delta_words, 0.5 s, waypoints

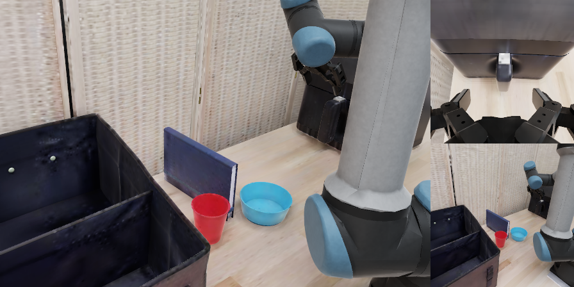R 306 356 1013, 44 82 37, 65 0 -76, 85. Camera 567, 3 47 88, 100 -7 0

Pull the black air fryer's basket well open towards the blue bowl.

R right 5 down 8 away 1 cw 1
